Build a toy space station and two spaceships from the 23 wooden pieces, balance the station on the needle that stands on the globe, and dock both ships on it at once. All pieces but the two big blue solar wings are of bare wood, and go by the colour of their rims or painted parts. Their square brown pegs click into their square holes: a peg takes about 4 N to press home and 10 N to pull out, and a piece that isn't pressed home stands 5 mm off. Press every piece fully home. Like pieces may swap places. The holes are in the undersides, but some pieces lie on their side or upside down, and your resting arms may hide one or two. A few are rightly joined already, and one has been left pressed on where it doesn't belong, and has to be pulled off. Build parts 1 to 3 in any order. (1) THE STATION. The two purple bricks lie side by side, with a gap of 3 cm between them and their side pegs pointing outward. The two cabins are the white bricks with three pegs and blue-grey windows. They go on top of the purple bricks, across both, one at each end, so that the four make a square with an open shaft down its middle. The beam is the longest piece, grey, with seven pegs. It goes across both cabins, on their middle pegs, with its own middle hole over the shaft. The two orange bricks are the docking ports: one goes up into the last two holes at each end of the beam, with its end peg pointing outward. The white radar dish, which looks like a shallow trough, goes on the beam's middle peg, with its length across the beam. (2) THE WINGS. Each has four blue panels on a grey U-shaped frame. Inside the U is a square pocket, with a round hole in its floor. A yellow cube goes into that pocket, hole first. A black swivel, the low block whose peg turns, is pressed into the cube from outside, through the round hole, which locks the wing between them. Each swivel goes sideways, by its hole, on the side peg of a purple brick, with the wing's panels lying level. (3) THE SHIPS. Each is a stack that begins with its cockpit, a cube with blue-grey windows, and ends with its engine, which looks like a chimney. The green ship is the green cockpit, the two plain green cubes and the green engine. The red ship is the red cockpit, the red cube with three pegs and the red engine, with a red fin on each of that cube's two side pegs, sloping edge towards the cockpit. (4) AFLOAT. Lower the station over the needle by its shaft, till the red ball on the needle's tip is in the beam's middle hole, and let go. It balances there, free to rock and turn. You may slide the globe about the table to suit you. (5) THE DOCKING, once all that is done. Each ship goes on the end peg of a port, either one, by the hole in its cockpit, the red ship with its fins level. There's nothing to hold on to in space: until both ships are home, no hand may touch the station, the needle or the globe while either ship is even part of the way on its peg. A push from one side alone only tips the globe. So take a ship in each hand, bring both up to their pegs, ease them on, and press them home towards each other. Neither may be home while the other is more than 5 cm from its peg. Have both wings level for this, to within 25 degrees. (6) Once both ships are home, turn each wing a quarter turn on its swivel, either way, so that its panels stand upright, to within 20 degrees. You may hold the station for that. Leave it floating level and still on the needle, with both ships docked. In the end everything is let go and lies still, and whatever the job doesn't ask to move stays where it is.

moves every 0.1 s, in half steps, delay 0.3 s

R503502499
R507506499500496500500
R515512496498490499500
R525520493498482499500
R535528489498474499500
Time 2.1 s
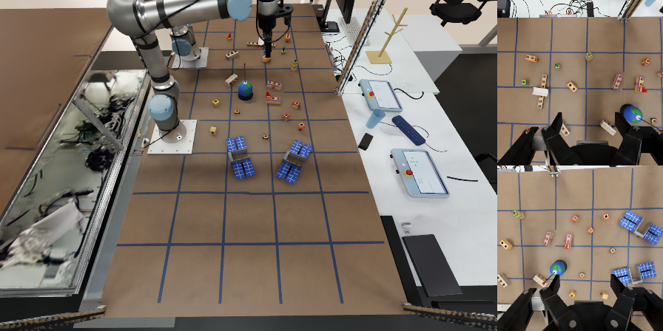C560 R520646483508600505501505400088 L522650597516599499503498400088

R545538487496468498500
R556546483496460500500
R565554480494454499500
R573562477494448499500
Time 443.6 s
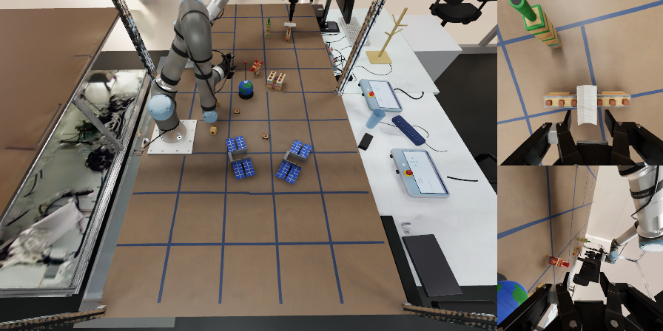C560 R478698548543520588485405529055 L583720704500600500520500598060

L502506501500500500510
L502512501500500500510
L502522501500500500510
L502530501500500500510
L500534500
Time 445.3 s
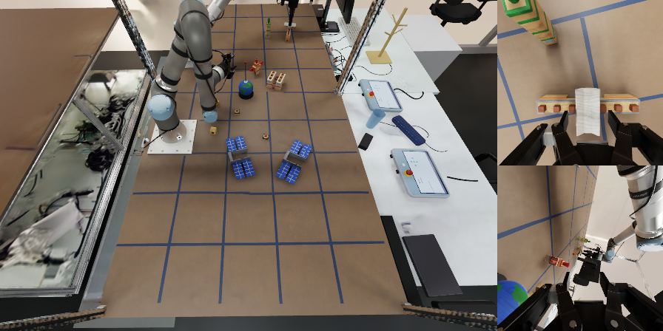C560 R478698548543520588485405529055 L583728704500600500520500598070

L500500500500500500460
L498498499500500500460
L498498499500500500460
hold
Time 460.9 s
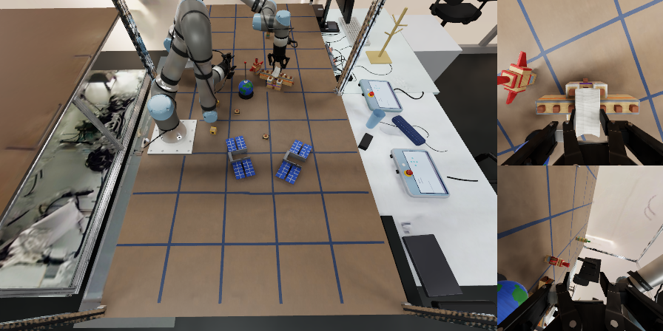C560 R478698548543520588485405529055 L545720550501600500592499462052

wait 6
L500464500
L500430500
L500430500
L503438499
L500460500
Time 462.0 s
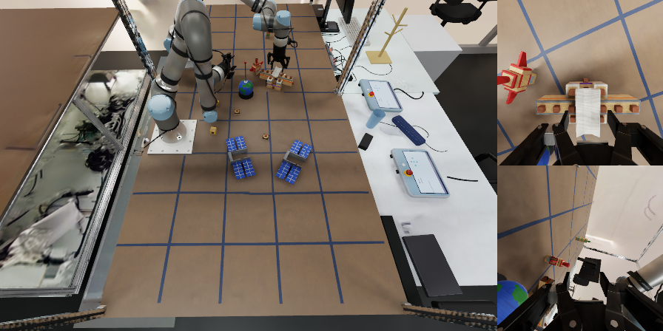C560 R478698548543520588485405529055 L545720550500600500592500462068

L500476500
L501486498
L501490498
L503494499
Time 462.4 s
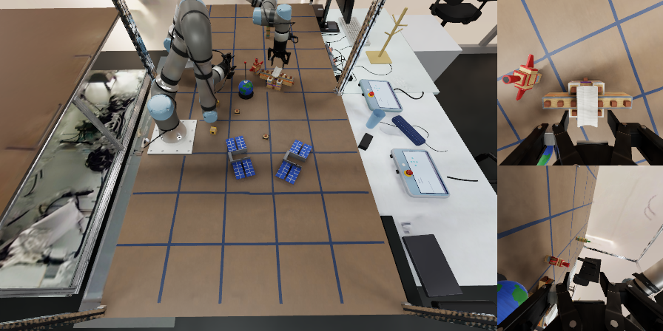C560 R478698548543520588485405529055 L545713550500600500592500462068

L501496498
hold
hold
hold
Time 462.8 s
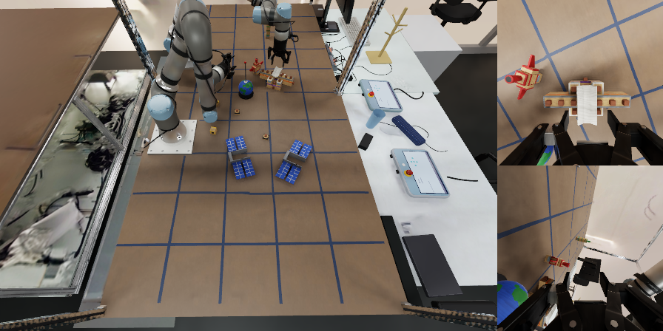C560 R478698548543520588485405529055 L545711550501600500592500462068

hold
R500458500
R500416500
R500374500
R498348499
R498334499
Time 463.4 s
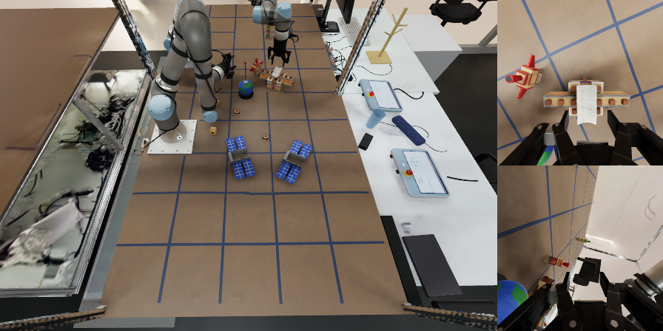C560 R478697548543520588485405529055 L545711550501600500592499462068

R496328498
R496324498
R496324498
R496364500500500500533
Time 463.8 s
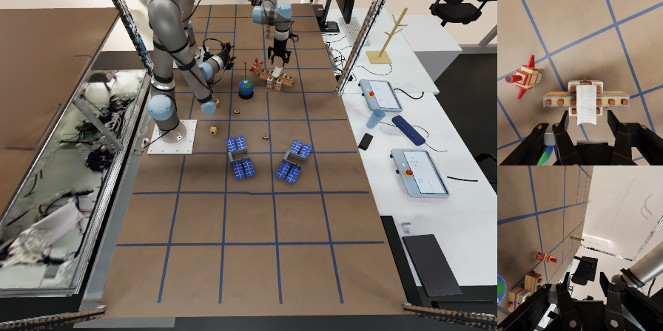C560 R478680548543520588485405529055 L545711550501600500592499462068

R496406500500500500533
R496444500500500500533
R498472499500500500533
R500486500500500500524
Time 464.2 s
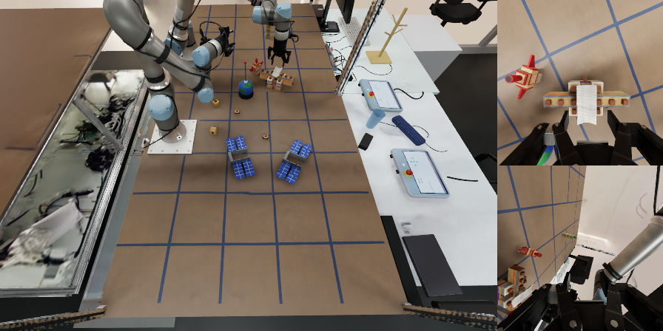C560 R478660548543520588485405529055 L545711550501600500592499462068

R500492500500500500510
R500496500
hold
hold
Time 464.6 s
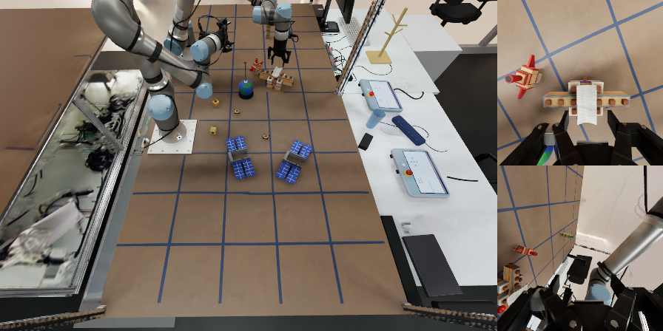C560 R478656548543520588485405529088 L545711550501600500592499462068

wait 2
R504502500
R521504496497502501500
R545510491495506502500
R576520485491510505500
R608528477487514510500
R639538467484518513500
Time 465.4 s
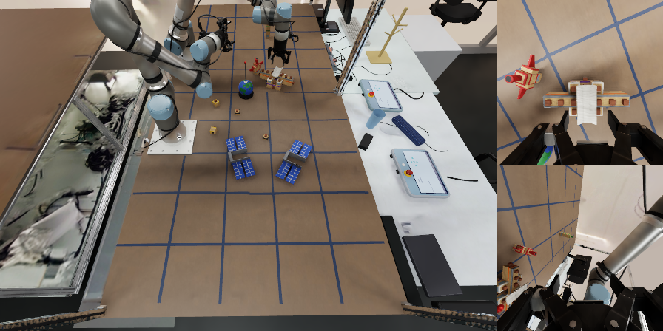C560 R478655548543520588485405529088 L545711550501600500592500462068

R666548454480520515500
R689558441475524517500
R709570425471524522500
R724582408467526525500
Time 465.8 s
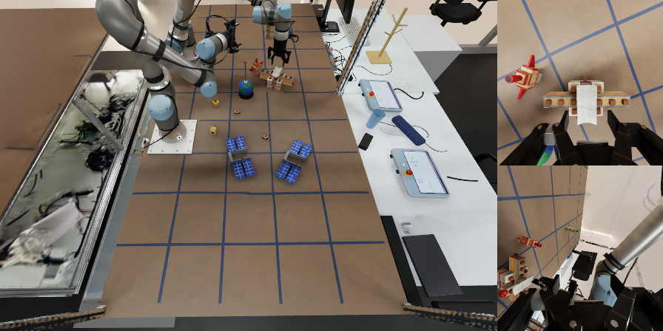C560 R490658545547526585490407534088 L545711550501600500592500462068

R732594387466526529500
R678576407473520523500
R678584392472520525500
R679594375468520528500
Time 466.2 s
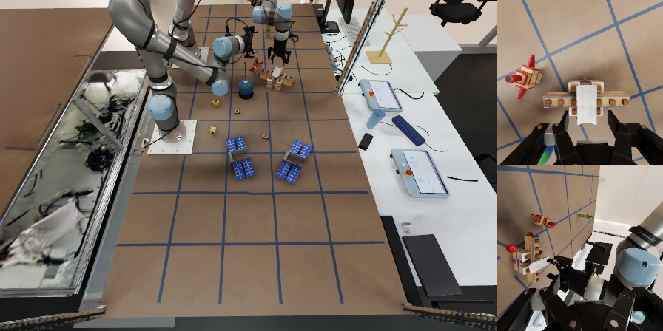C560 R515665537552539576502411545088 L545711550501600500592500462068

R690610349463520534500
R650590376470516528500
R647600357469514532500
R642608339467514536500
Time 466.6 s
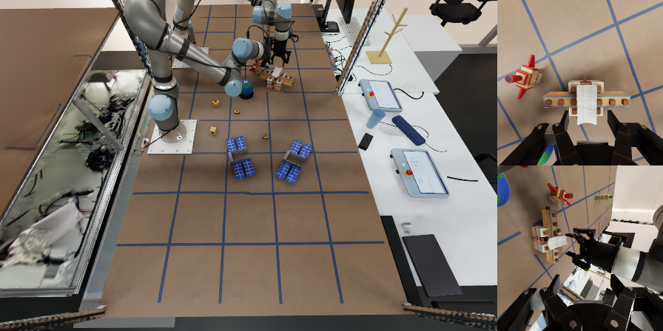C560 R538675524554554565515418555088 L545711550501600500592500462068

R642622309464512543500
R609600345471510536500
R599604327470508539500
R585608315470506544500
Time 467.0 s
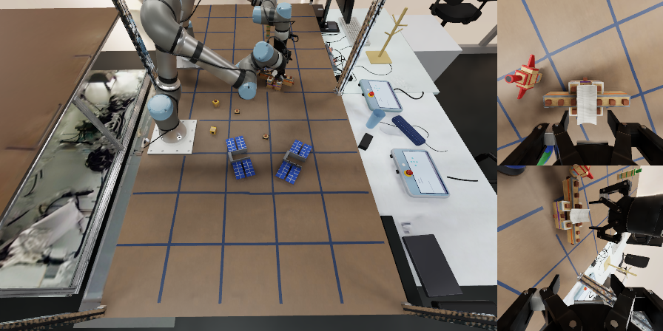C560 R557687507549569553530429564088 L545711550501600500592500462068

R577616289470504550500
R556594330476502540500
R542594320476500544500
R525594312479496548500
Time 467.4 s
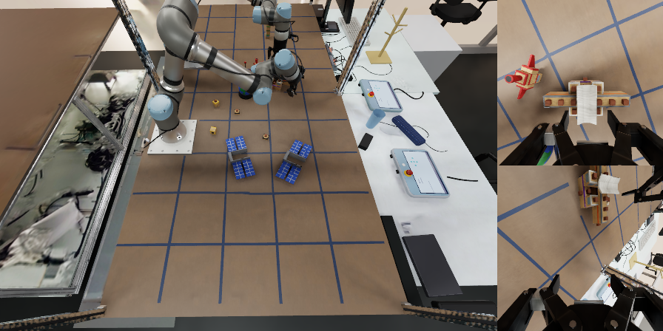C560 R570700486539583541543444571088 L545711550501600500592500462068

R511596293479494552500
R497596283482492557500
R479590282483490558500
R464580288488488558500
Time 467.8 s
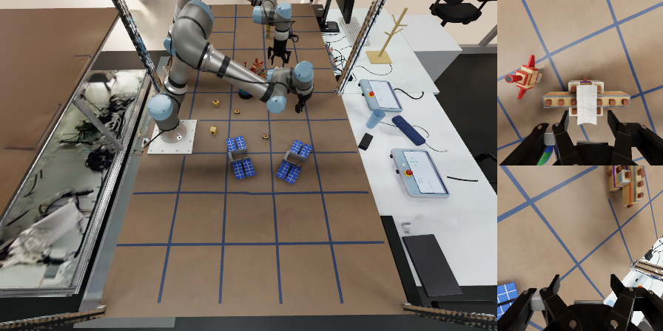C560 R576711463522592532552461576088 L545711550501600500592500462068

R451570297492486558500
R441560311496486555500
R434548327499486552500
R429540343503486547500
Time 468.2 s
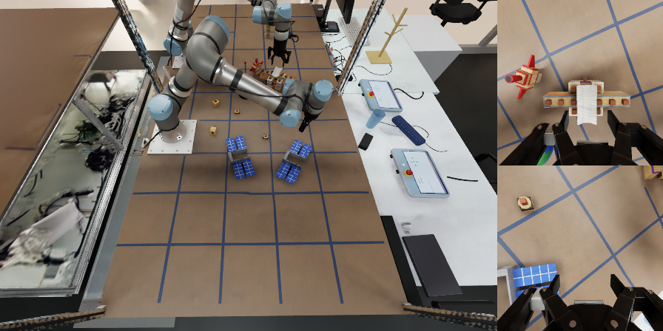C560 R575722437499597525556480580088 L545711550501600500592500462068

R430530360505486544500
R431524378507488538500
R438518397507490534500
R445514415507490529500
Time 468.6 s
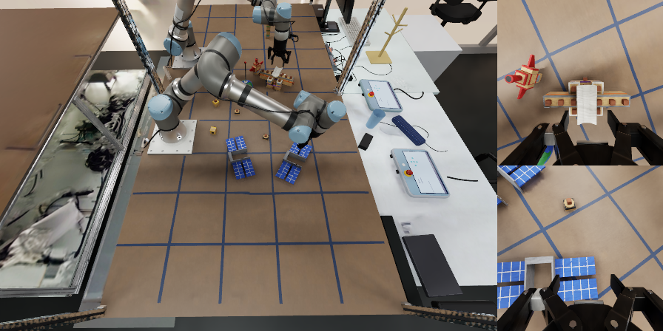C560 R568728416476594523554493584088 L545711550501600500592500462068

R455510433506492522500
R466508453504494517500
R479506469504496511500
R488506482502498505500
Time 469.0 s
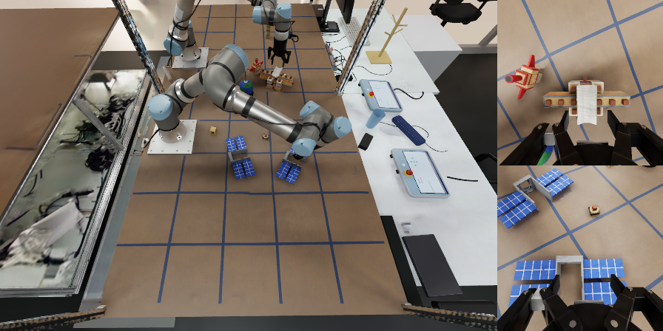C560 R560730402462589524551498586088 L545711550501600500592500462068

R493506491
R495506496
R496506498
R498506499
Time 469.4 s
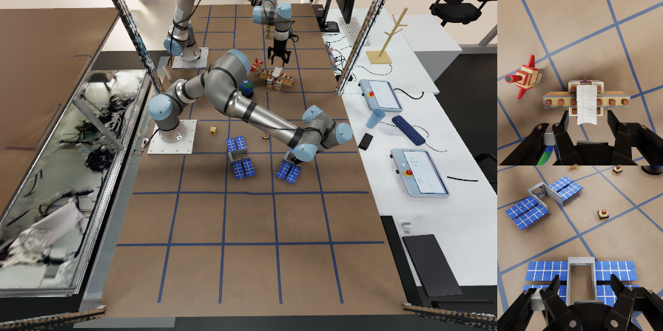C560 R557730398457587525549500587088 L545711550501600500592500462068

R498506499
hold
hold
hold
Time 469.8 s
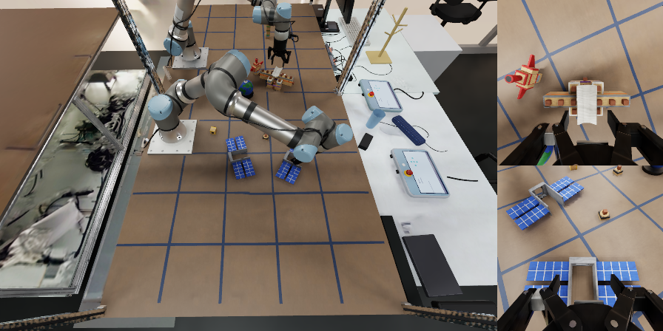C560 R557730397457587525549500587088 L545711550501600500592500462068

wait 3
R501502498
R502504494
R500514496
R496522498
R494528499
R490532502
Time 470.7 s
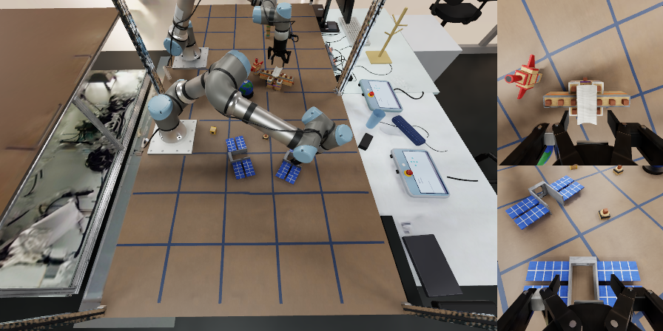C560 R557731397457587525549500587088 L545711550501600500592500462068

R489530504
R489528504
R492522503
R494516504
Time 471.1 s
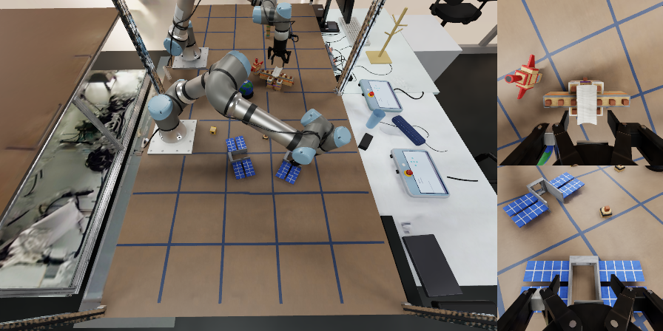C560 R556734397457587525549500587088 L545711550501600500592500462068

R497510503
R497506501
R497502501500500500460
R500500500500500500460
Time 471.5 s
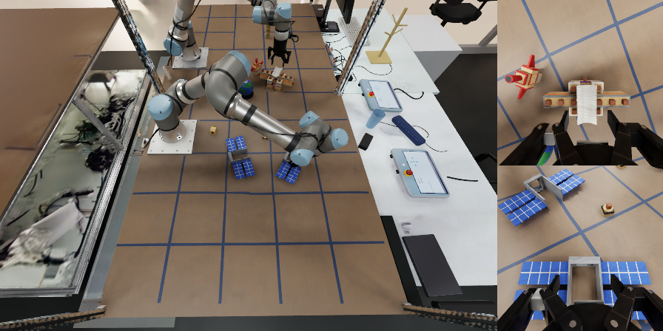C560 R555738398456587525549500587088 L545711550501600500592500462068

R500498500500500500460
hold
R500498500500500500460
R500498500500500500460
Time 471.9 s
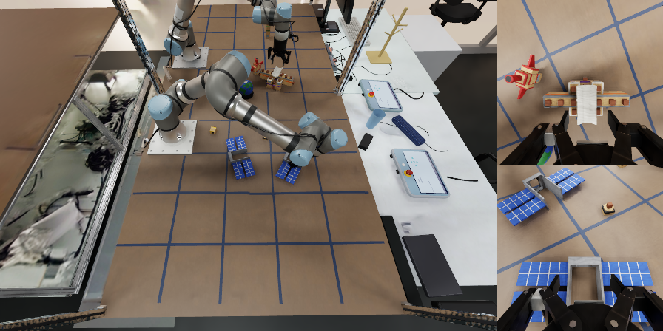C560 R555738398456586525549500587084 L545711550501600500592500462068

R500498500500500500460
R500498500500500500460
R500498500500500500460
hold
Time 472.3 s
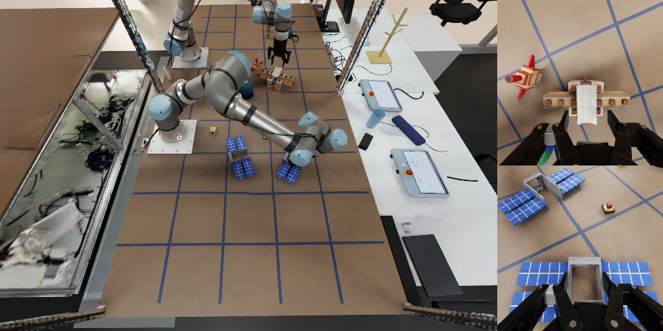C560 R555738398456586525549500587062 L545711550501600500592500462068

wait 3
R501458498
R501420498
R500422500
R500436500
R500462500
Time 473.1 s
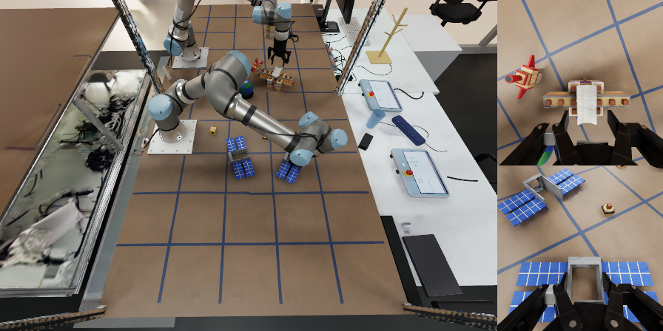C560 R555737398456586525549500587062 L545711550501600500592500462068

R500480500
R500490500
R500494500
hold
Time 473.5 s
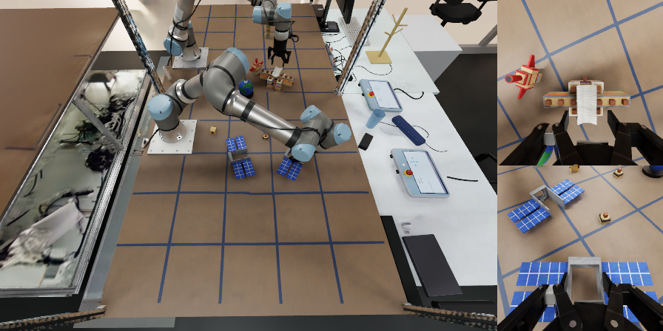C560 R555729398456586525549500587062 L545711550501600500592500462068

hold
hold
hold
hold
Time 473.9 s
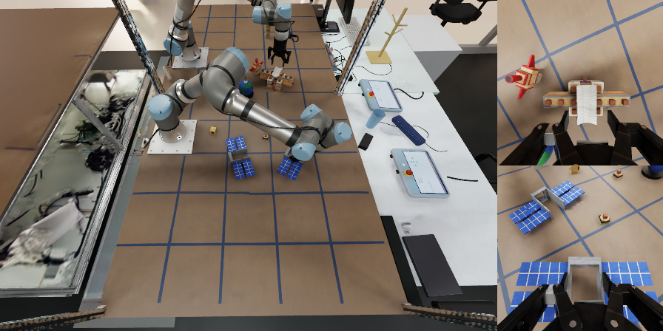C560 R555728398456586525549500587062 L545711550501600500592500462068

R499502502498502499490
R499498508491506500490
R495494517481512498490
R490490528469518497490
R483484539457524494490
R477478549447532492490
R469472556442538488490
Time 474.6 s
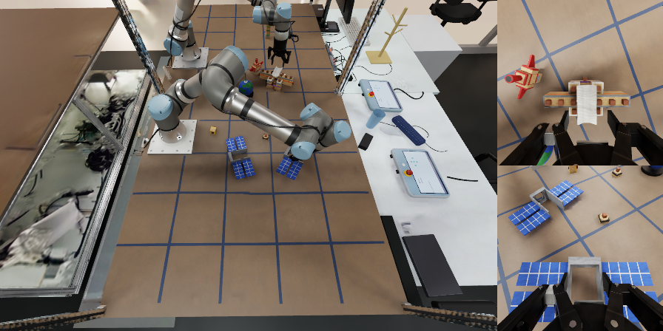C560 R555728399457587523551503586062 L545711550501600500592500462068

R462468562438544482490
R454466565436548477490
R450464565438550473490
R444466563441550470490
